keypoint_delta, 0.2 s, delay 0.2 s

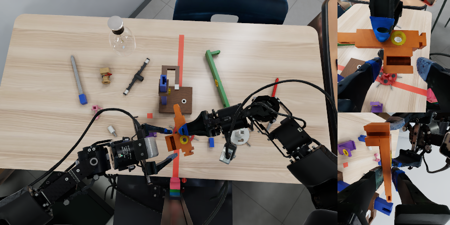R 36 546 71, -90 38 -20, -36 -92 -12, 10. L 11 561 42, 90 36 23, 23 5 -97, 52. Camera 762, 0 98 22, 100 0 0

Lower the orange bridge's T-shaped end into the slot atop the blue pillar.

R500500500496491499504509501 L494498499499501505501501496
